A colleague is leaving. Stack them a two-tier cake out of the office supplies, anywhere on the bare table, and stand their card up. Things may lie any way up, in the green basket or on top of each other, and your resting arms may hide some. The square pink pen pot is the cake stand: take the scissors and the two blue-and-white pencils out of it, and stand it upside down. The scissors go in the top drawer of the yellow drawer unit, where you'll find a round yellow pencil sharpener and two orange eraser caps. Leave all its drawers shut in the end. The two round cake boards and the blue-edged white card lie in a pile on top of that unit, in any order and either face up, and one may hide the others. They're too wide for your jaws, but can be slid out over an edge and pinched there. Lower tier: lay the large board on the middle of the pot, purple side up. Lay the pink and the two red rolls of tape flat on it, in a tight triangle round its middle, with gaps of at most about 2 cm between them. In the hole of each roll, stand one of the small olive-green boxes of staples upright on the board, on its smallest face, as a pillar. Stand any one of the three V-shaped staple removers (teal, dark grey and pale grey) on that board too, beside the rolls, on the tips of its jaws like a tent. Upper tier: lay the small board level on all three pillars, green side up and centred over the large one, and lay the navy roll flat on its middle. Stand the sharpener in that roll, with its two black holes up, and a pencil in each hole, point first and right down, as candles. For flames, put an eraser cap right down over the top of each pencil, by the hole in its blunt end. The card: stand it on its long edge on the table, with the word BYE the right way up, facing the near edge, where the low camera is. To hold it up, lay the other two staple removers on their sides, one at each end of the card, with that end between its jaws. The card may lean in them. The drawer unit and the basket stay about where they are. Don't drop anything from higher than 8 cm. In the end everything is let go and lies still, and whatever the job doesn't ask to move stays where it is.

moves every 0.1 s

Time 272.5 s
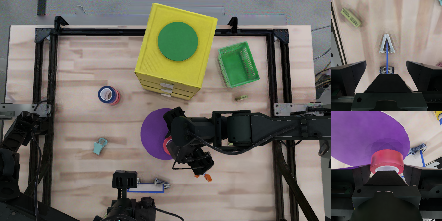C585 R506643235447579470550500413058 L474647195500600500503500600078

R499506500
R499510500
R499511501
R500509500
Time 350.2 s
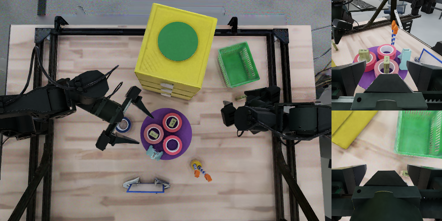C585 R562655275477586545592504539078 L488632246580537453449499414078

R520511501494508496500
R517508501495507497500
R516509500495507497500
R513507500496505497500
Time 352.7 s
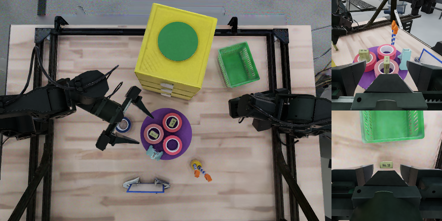C585 R574664277492593537598500521050 L488632246580537453449499414078

R499515506
R499509504
R500503501
R500500500500499500464
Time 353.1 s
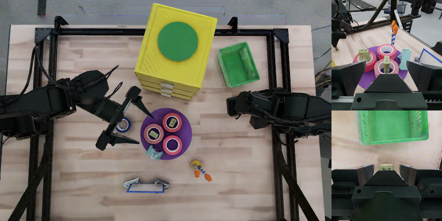C585 R574667278492593536598500521042 L488632246580537453449499414078

R500500500500499500464
R501501500500500499476
R501500500500500499487
R500500500500500500487
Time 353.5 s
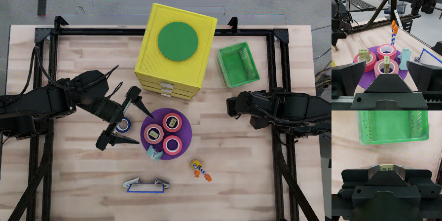C585 R574667278492593536598500522025 L488632246580537453449499414078

R500500500500500500487
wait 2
R500491500
R500482500
R500473500
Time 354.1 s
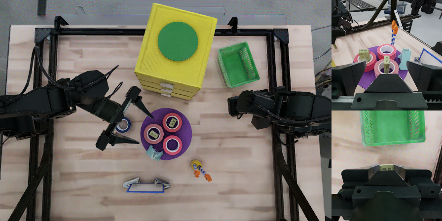C585 R574662278492593536598499522025 L488632246580537453449499414078

R501469500
R501472500
R500477500
R500488500
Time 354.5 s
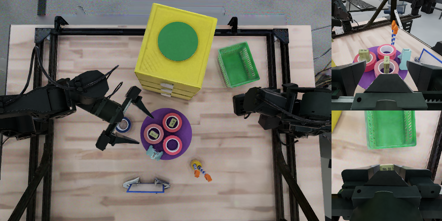C585 R574652278493593536598499522025 L488632246580537453449499414078

R500496500
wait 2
R498499500
R494495499
R486489499500498500490
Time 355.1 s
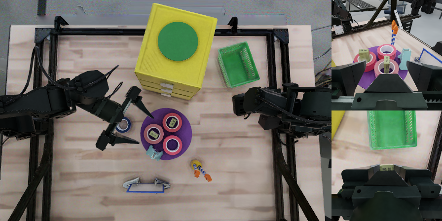C585 R572651277492593536598500522025 L488632246580537453449499414078

R478483498500497501490
R471479496500497501490
R466476493500496500490
R461475491500496500490
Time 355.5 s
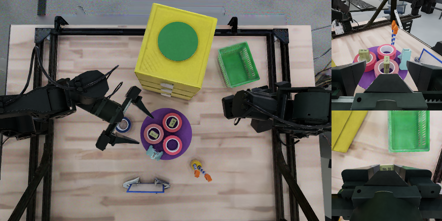C585 R560642275490593536596500527025 L488632246580537453449499414078

R456476488500495500490
R453476484500495500490
R451477480500494501490
R450481476500495501490
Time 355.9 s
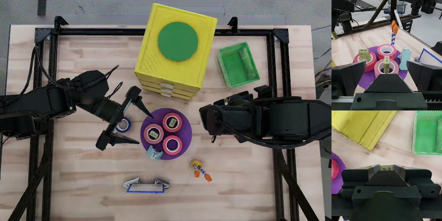C585 R541634268487593535594500534025 L488632246580537453449499414078

R450484473500495500490
R452487470500494500490
R455491467500494500490
R459495465500494500490
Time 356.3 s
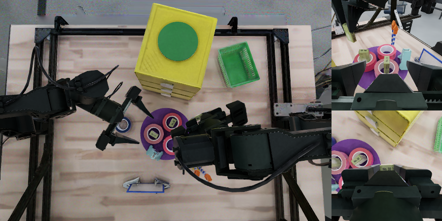C585 R523630255485593534591500542025 L488632246580537453449499414078

R464498465500495500490
R469500467500496501490
R474502469500496501490
R478503472500496500490
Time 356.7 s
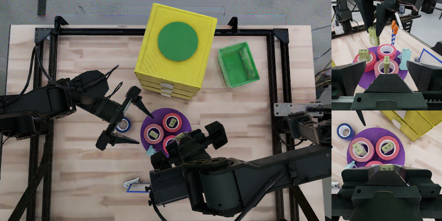C585 R511631242482593533588500547025 L488632246580537453449499414078

R484504477
R489504483500498500490
R494502490
R498500497
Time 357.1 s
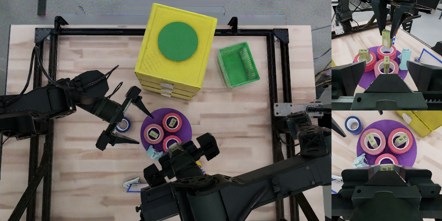C585 R507632236482593532587500549025 L488632246580537453449499414078

hold
hold
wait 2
R499504500
R498507501
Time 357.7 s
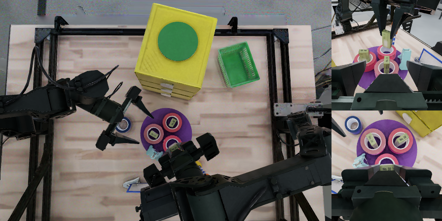C585 R507633236482593532587500549025 L488632246580537453449499414078

R498513501
R499516501
R500516500
R500514500
